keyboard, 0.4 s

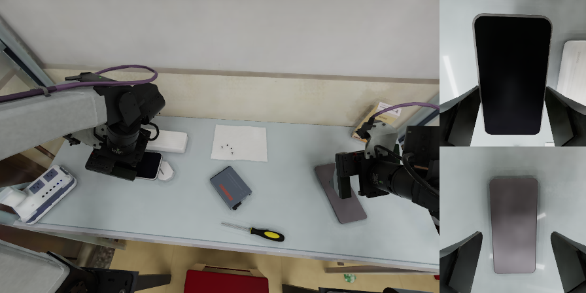R 315 488 198, -9 79 61, 99 -2 17, 87. L -239 475 246, -46 88 9, 14 -3 99, 78. Camera 560, -2 85 52, 100 3 0

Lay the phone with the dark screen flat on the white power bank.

R> w1 L> x41
